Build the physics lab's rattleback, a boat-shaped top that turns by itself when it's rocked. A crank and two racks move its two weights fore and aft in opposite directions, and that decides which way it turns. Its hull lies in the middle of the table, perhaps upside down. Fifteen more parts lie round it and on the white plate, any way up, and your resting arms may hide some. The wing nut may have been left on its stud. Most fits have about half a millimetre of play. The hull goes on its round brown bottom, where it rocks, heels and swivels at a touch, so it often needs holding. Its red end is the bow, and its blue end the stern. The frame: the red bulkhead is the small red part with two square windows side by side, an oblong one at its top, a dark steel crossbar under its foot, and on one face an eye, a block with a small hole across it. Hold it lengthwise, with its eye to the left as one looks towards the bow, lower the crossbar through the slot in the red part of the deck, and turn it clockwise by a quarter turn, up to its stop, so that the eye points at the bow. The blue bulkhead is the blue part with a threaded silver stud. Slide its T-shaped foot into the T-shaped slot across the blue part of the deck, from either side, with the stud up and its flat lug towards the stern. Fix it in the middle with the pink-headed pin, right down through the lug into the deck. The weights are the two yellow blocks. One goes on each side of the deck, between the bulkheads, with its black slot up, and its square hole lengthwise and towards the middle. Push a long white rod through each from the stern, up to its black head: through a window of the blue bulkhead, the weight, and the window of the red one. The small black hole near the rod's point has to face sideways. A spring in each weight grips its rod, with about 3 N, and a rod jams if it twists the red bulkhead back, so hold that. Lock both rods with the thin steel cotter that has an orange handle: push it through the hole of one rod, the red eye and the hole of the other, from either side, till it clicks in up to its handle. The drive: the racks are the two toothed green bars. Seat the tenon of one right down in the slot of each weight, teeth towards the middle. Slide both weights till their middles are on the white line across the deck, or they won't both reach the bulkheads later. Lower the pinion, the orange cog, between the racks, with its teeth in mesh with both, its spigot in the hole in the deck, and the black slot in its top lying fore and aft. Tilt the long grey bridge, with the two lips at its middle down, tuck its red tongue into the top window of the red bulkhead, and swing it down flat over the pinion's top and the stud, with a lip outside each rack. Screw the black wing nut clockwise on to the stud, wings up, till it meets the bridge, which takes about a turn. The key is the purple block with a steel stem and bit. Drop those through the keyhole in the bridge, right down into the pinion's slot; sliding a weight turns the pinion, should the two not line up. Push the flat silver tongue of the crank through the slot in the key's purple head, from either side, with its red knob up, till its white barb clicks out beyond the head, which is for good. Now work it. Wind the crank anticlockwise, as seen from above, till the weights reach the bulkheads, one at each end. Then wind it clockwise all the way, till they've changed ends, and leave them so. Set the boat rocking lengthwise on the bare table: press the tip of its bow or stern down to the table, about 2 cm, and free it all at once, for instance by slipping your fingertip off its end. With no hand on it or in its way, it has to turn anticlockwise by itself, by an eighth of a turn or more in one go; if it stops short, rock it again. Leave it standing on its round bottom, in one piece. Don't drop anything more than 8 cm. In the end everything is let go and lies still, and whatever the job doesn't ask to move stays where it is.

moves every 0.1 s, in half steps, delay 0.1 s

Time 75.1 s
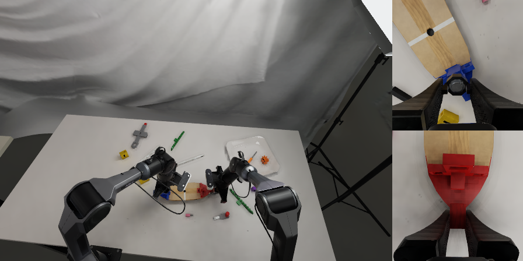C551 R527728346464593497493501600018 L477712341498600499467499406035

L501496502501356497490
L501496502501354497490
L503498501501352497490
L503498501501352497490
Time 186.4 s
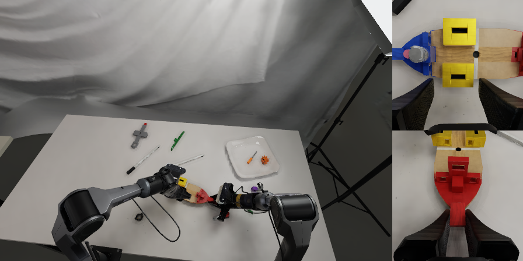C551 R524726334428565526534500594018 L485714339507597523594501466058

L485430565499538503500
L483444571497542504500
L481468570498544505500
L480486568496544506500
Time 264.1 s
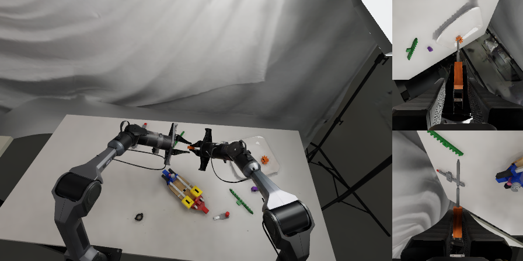C551 R502679373433557547485551415010 L499675370588546512516449584030

L500500504
L500500504
L500500504
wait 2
L500500500502500499471
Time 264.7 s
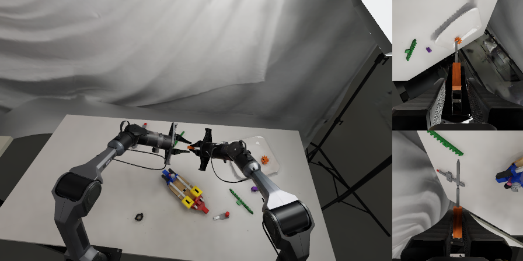C551 R502679373433557547485551415010 L499675370588546513515448584030

L500500500500500500471
L500500500500500500485
L500500500500500500492
L500500500500500500492
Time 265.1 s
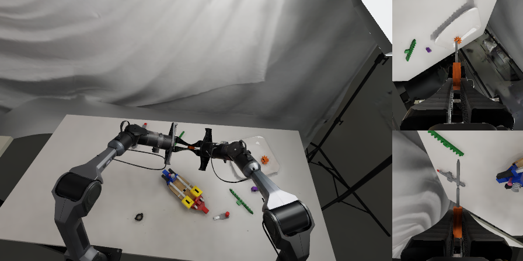C551 R502679373433557547485552416010 L499675370588546513515447584010

L500500500500500500492
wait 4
R500500500498500501514
R499500498500500500514
R499500498500500500511
hold
hold
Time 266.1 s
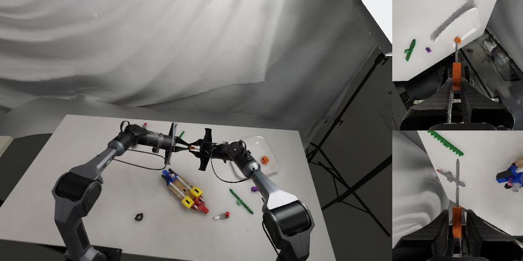C551 R502679373433557547485552416022 L499675370588546513515447584010

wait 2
R516490492
R532480484
R545470473503498496500
R556466468503496492500
R557486466510490480500
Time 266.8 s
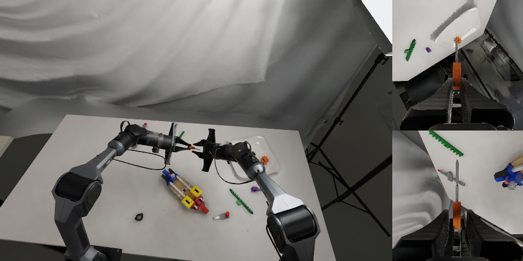C551 R506676370433557548485552416022 L499675370588546513515447584010

R557506466515484471500
R555524471518480464500
R554530474519478462500
R552530474518478460500
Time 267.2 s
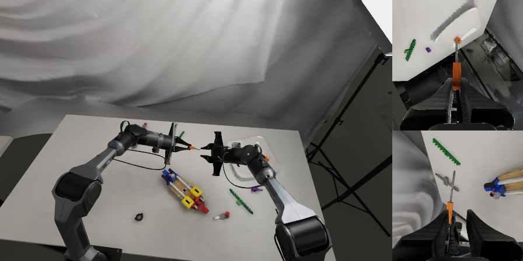C551 R514676365438563547499559419022 L499675370588546513515447584010

R552530474520476459500
R552530474518476460500
R554530474518474460500
R554528474518474460500
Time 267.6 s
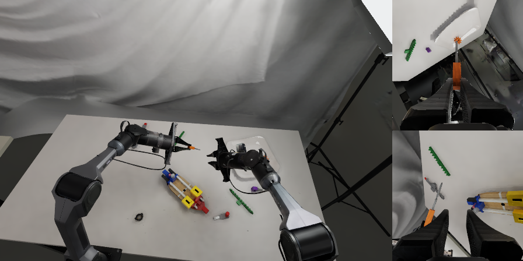C551 R521681360445570545522564426022 L499675370588546513515447584010

R554528474517474458500
R554528474516474459500
R557526474516474459500
R557524476516472459500
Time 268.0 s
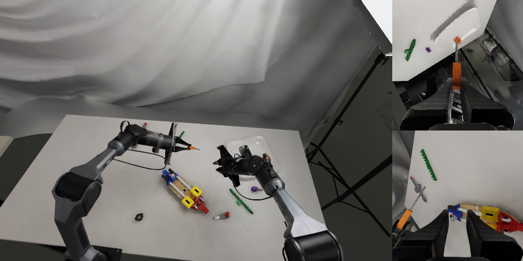C551 R528686355454577544545563436022 L499675370588546513515447584010

R557524476516472459500
R557524476514472460500
R557524476514470460500
R558520478514470460500
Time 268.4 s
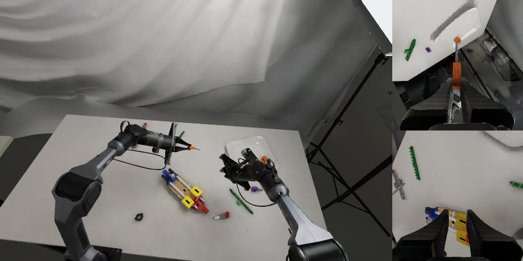C551 R536690350463583543566556449022 L499675370588546513515447584010

R558518478514470460500
R556518477512470461500
R556518477512470461500
R557516479510470462500
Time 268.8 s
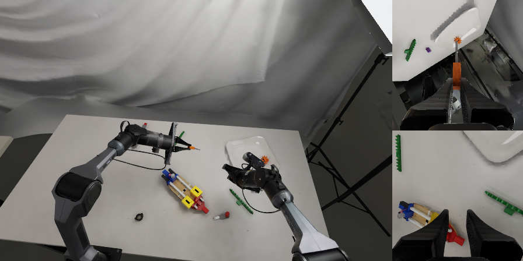C551 R544694345473587541583543464022 L499675370588546513515447584010

R557516479510468462500
R557514481510468462500
R555514480510468462500
R539508490507478474500
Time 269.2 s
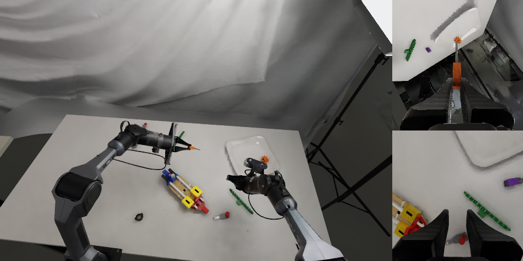C551 R552697340482590540594527481022 L499675370588546513515447584010

R536504491506480477500
R534504492506480477500
R535504490506480477500
R527502496506486481500
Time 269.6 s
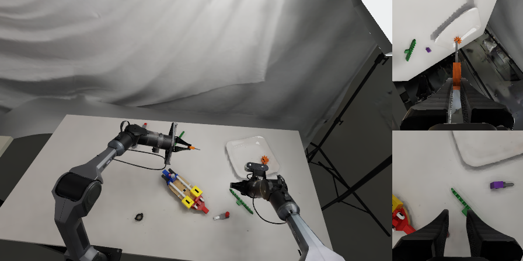C551 R556699337488591540599516493022 L499675370588546513515447584010

R524500499505488484500
R522500500506490486500
R523500497504488485500
R523502497504488485500
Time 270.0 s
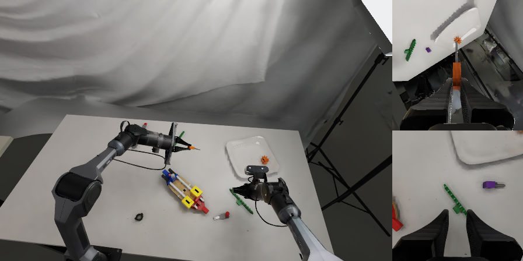C551 R559699335492591540600508500022 L499675370588546513515447584010

R523502497504488485500
R521502498505488487500
R518498500505492491500
R513496505505496493500
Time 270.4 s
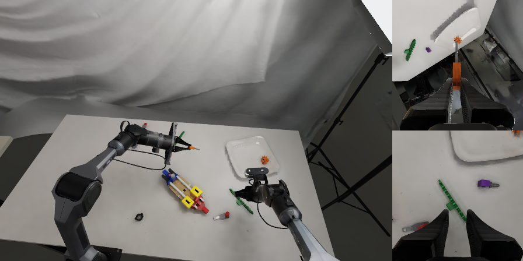C551 R561700334495592539600502506022 L499675370588546513515447584010

R510494506505498496500
R508496507
R506496508
R506496508
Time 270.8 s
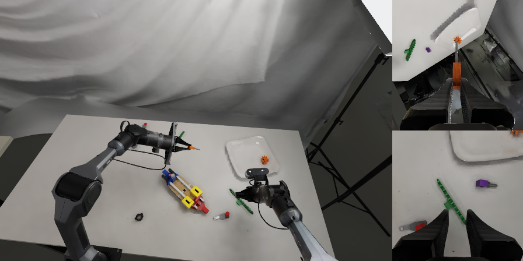C551 R562700333496592540600501507022 L499675370588546513515447584010

R506496508
R504498505
R502498504
hold
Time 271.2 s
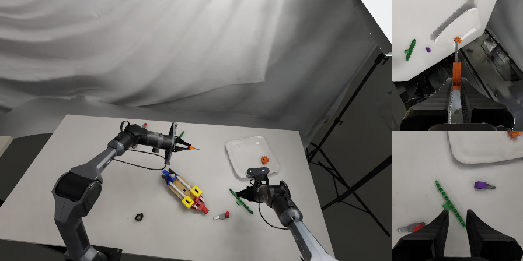C551 R563700334497591541600500507022 L499675370588546513515447584010

hold
hold
R493512508505494497533 L506506490507502505491
R487524515511490495533 L513510480515506508491
R476540519518482491520 L522516467525508514491
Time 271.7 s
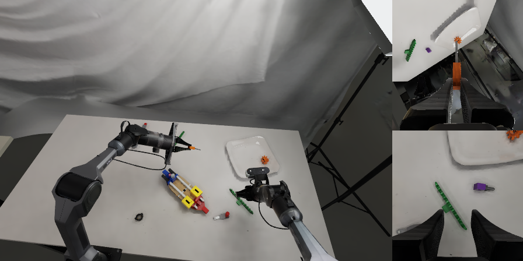C551 R563700335497590543600499508043 L500675370588546513516446583010

R467552519520476490500 L526518458532510520491
R453556514522472491500 L526516454539512521491
R444552509524468495500 L524514453542514522491
R434546501524466499500 L517514454543514524491
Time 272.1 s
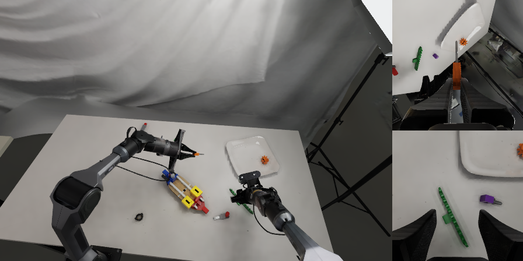C551 R558708338496585553597491522054 L505678364584552515527435572010

R428542493522464505500 L516512454543514524491
R421538481520462508500 L512512456545514523491
R419534471517462512500 L510512457544514521491
R419528462515462513500 L509520455544514521491
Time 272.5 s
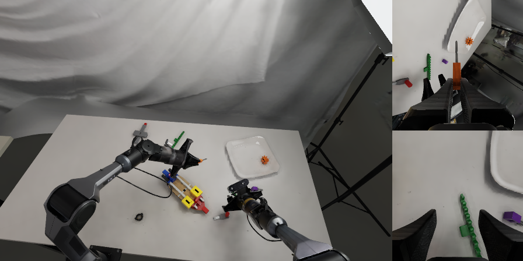C551 R547714336482577561591489541054 L509680356579557521540425552010

R420524455512464516500 L507526454542514522491
R442518464508474512500 L502520468530510516491
R446514458504476513500 L499526467529508519491
R441512449503474516500 L497534462532508520491
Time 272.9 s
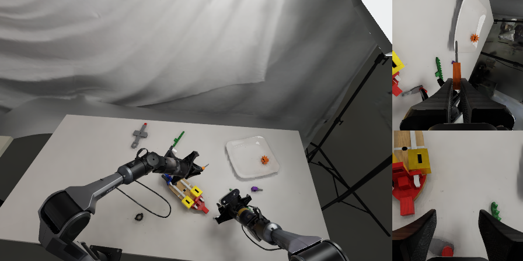C551 R536717331465570562582491556054 L511684349575560526552421534010

R452512452501478515500 L497530466528506517491
R449510445499476516500 L493532463529508519491
R447508437498474519500 L489534463530508521491
R455508444497478517500 L489528468527508518491
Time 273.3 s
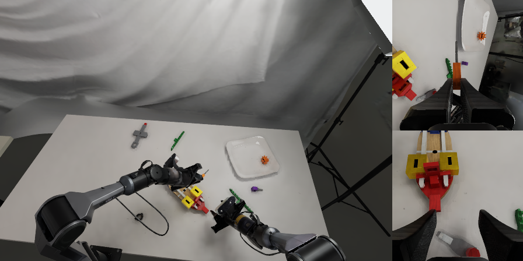C551 R528718324452565558574495567054 L511690342571564531561423520010

R473506462496488511500 L485530465531510518491
R487504482496496506500 L481532461535512521491
R496506491 L474534457541514524491
R498506492 L472532456543514524491
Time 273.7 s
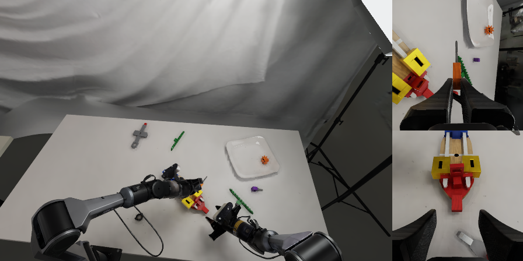C551 R524717319444562555569499572054 L509696335566566537570428504010

R500508491 L470526461545516523491
R500508491 L469522464545516523491
R499508494 L466520468543516524491
R501504497 L464522471543516524491
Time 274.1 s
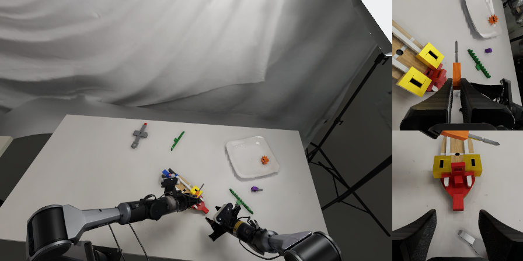C551 R523718318444562554569500572054 L505701328561565545578440481010

L460524477540516523491
L462524481540516523491
L463520483543518524491
L465516484543520524491
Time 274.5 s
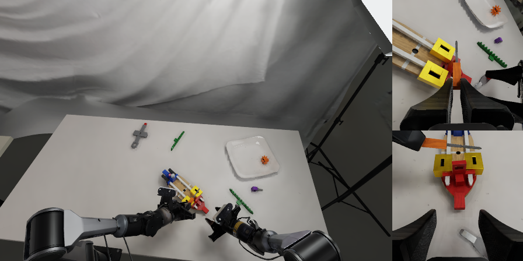C551 R523718318444563554569501572054 L500706323557563552582456464010

L465512484542520522491
L466510485542520522491
L475504490529516515491
L479502493529514513491
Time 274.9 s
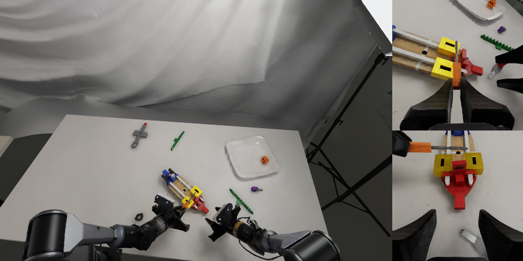C551 R523718318444563554569501572054 L495709320556559559581475447010

L480502492526514512491
L480500490526514512491
L483502493520512510491
L486500494520512508491
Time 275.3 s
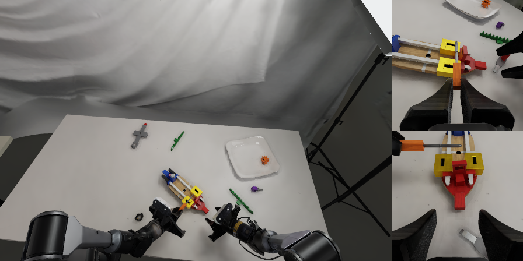C551 R523718317443563553569501572054 L492709318557555562579487439010

L485500492520512508491
L484500490522514509491
L484500490522512509491
L488500495515508508491
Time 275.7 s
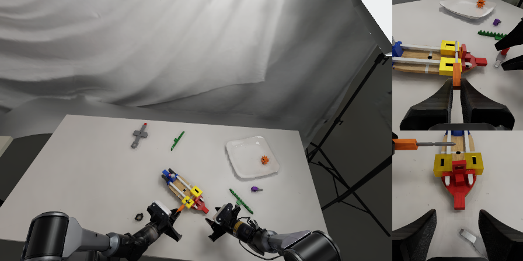C551 R523718318444563554569501572054 L490709317558551563575496434010

L492500497509506505491
L494502501506502504491
L494502501
L494500501
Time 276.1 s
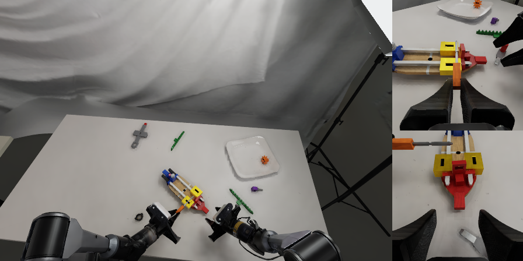C551 R523718318444563554569501572054 L490709316559550564573501432010

L494502501
L494502501
L496502502
hold
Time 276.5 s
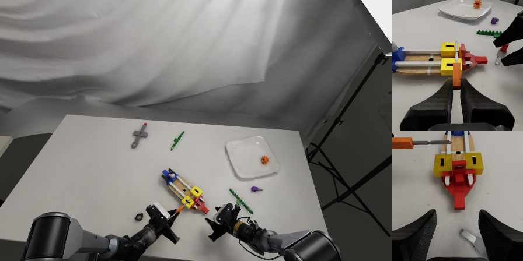C551 R523718318444563554569501572054 L489709316559549564573502431010

hold
hold
hold
R495508507502498499477
R490518516504498500477
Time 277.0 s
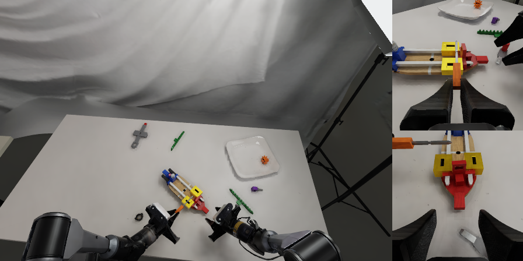C551 R523718318443563553569501572050 L489709316559549564573503432010

R486524520505496502487
R483522528508496503500
R486512525507498501500
R486508527507500501500
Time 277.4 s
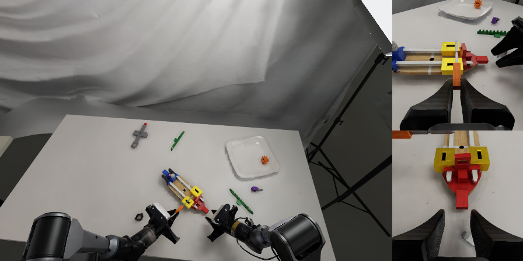C551 R521723319442562552567501574032 L489709316559549564573503432010

R486508525
R483508524
R486504518
R486504518
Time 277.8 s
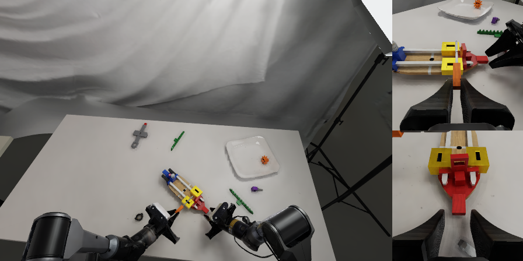C551 R520725321442562553568500574032 L489709316559549564573503432010

R486506516
R485506519
R485506519
R487504515
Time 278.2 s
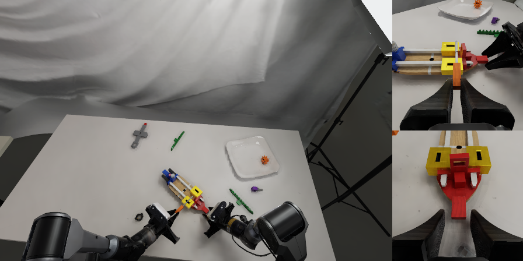C551 R519726323442562553568500574032 L489709316559549564573503431010

R490500512
R492498511
R494498510
R495498509
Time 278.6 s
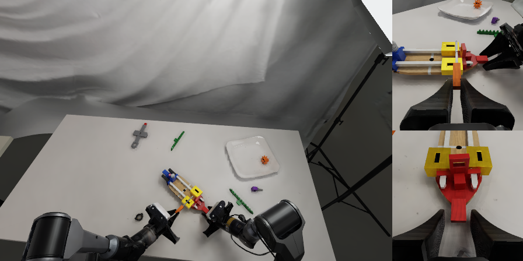C551 R518727323442562553568500574032 L489709316559549564573503431010

R495498507
R495498507
R495498504
hold
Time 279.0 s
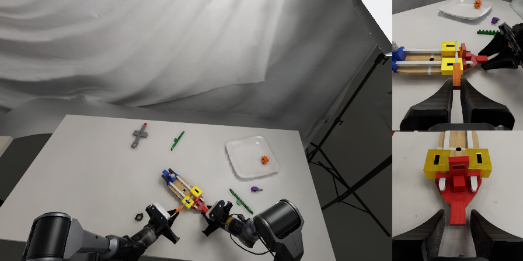C551 R517727324442561554568499574032 L489709316559549564573503431010

hold
hold
R502500499500500500474
R502500499500500500474
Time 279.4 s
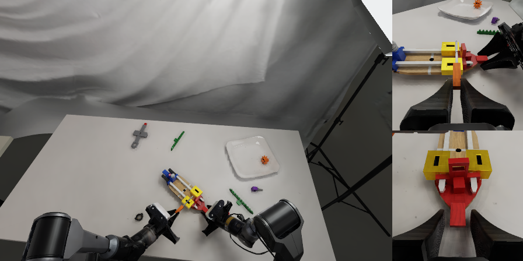C551 R517727324442561554568499574027 L489709316559549564573503431010

R500500500500500500486
R500500500500500500489
R500500500500500500489
R500500500500500500489
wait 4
R503502505498502501490
R503502512
R501502524
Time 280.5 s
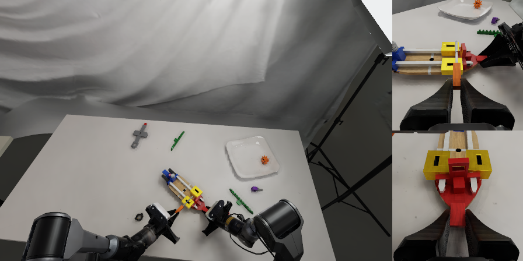C551 R517727324442561554568499574018 L489709316559549564573503431010

R501500538
R501500547497506499490 L499510498
R501498551498506501490 L499522498
R502498546498508501490 L499528498
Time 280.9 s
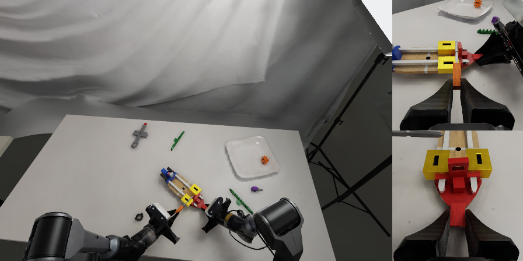C551 R516727328441561553566498575018 L489710316559549564573503432010

R504498540499508503490 L501530497
R506498530499508503490 L501530497
R507498523497510504490 L501530497
R507496519497510504490 L501526497
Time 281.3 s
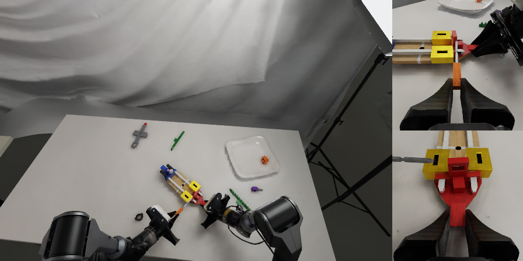C551 R516727331441562553566498575018 L489715316558550565573504432010

R509496518497508504490 L502522499
R509496518497508504490 L502518499
R509496518499508503490 L501518497
R507496514499508503490 L499516498502500499491
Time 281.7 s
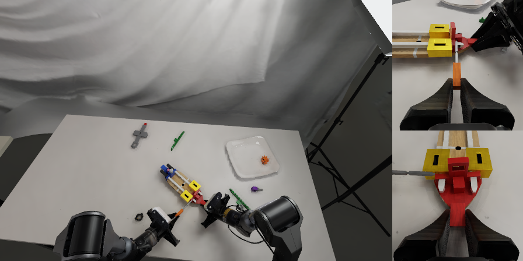C551 R516727332441562552566499575018 L489719316558549564573503432010

R508498512498508501490 L499516498
R506498508498506501490 L499514498
R506498508 L499508498
R504498505
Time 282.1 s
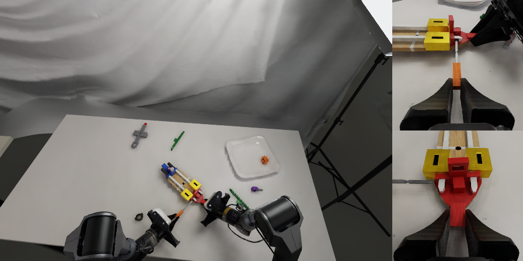C551 R516727333442562553567500574018 L489722316558549565573504432010

R505498502
R504498500
R503500501
hold
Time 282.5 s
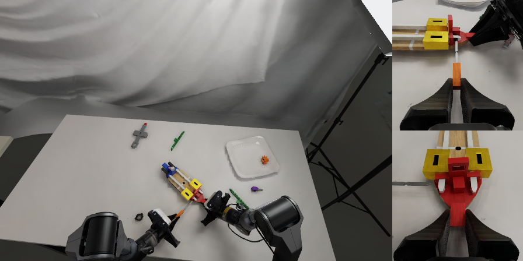C551 R516727333442562553568500574018 L489722316559548565573504432010

hold
hold
hold
hold
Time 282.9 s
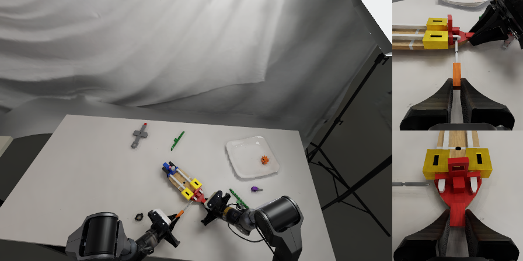C551 R517727333443562554568500573018 L489722316559548565573503431010

hold
L501500506501498502491
L503502512501498506491
L503504514502496508491
L503504512501496506491
L504500509
L504498507
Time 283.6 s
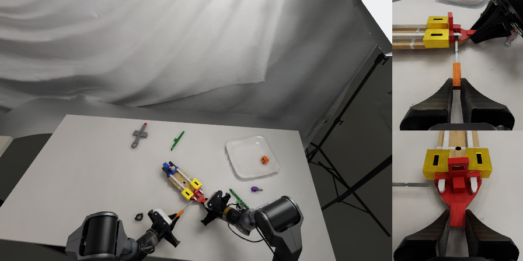C551 R517727333443562554568500573018 L489723317557550565573507432010

L504500505
L504500505
L504500505
L504500505
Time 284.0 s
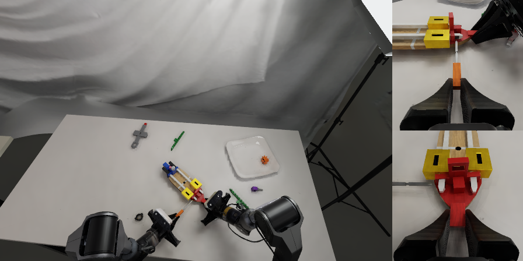C551 R517727333443562554568500573018 L489723317557550566573507432010

hold
hold
hold
hold
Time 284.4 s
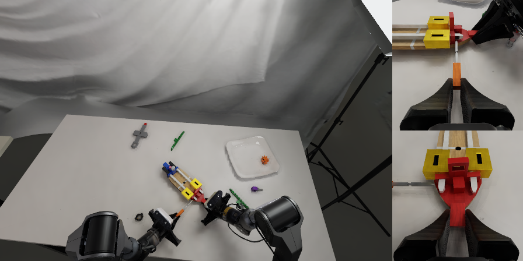C551 R517727333443562554568500573018 L489723317556550566573507433010

L503496501
L505496502
L505496502
L505494502
L503494501
L503494501
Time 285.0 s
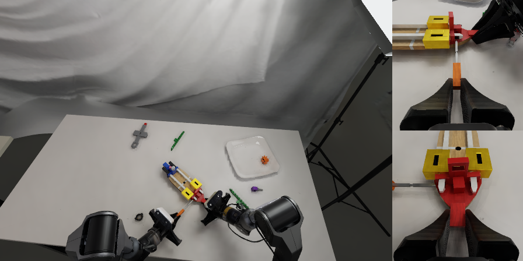C551 R517727333443562554568500573018 L490723318556551566573507433010

L503494501
L502494499
L502496499
hold
hold
